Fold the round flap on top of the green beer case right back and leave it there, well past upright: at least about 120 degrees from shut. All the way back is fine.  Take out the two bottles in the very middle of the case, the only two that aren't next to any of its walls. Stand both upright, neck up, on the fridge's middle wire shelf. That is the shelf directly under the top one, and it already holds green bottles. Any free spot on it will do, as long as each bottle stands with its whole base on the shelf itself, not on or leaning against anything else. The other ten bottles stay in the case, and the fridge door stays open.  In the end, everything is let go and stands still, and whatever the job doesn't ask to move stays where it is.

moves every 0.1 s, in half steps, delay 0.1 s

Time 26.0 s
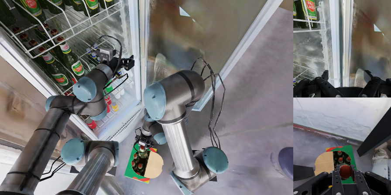C559 R498777312483591462409500541029 L476632391534531589594500465088

R536356603500538500490
R529386582500530500490
R531384585500532500490
R529380590500534500490
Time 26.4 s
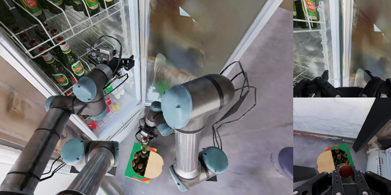C559 R502763322478591464415500552029 L476632391534531589594500465088

R532366600499536502490
R536356609499540502490
R528386586499530502490
R529382588500532500490
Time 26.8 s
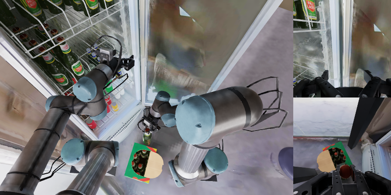C559 R506748333473591467423501564029 L476632391534531589594500465088

R531378591500532500490
R532366602500536500490
R535354611502540501490
R528384586502532501490
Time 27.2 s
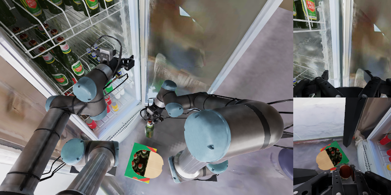C559 R509734344469591471433501574029 L476632391534531589594500465088

R529380588502532501490
R529376590500534500490
R530362601500536500490
R530350607500540500490
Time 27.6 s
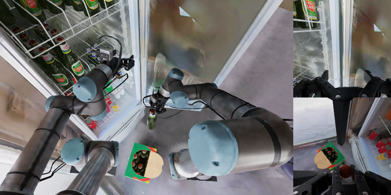C559 R513719355465591476444501583029 L476632391534531589594500465088

R522382584502532501490
R517376582502532501490
R512368583502534501490
R506352590501538502490
